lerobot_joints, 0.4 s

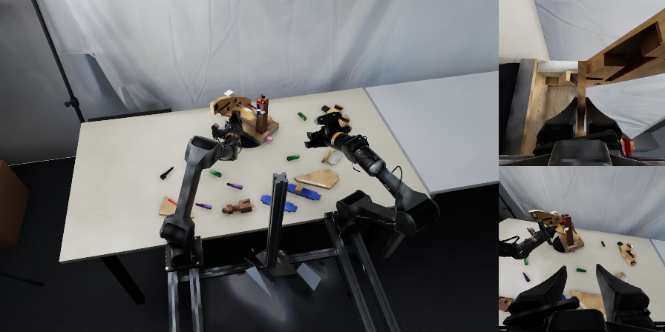R joints 19 42 -34 -8 30 8, 238 -225 272, 84 20 -51, 26 -96 5, 50. L joints -34 134 -73 -17 -57 -82, 528 13 129, 95 -33 0, 0 0 100, 10. Camera -560 166 1146, 62 -12 -78, -18 -98 0
{"right_j1.pos": 19.3, "right_j2.pos": 42.1, "right_j3.pos": -34.3, "right_j4.pos": -7.7, "right_j5.pos": 29.9, "right_j6.pos": 8.0, "right_grip.pos": 51, "left_j1.pos": -33.8, "left_j2.pos": 134.4, "left_j3.pos": -72.6, "left_j4.pos": -17.5, "left_j5.pos": -57.1, "left_j6.pos": -82.1, "left_grip.pos": 10}

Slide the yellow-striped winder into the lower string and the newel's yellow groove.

{"right_j1.pos": 19.3, "right_j2.pos": 42.1, "right_j3.pos": -34.3, "right_j4.pos": -7.7, "right_j5.pos": 29.9, "right_j6.pos": 8.0, "right_grip.pos": 51, "left_j1.pos": -34.4, "left_j2.pos": 135.5, "left_j3.pos": -75.6, "left_j4.pos": -18.6, "left_j5.pos": -55.7, "left_j6.pos": -81.0, "left_grip.pos": 0}
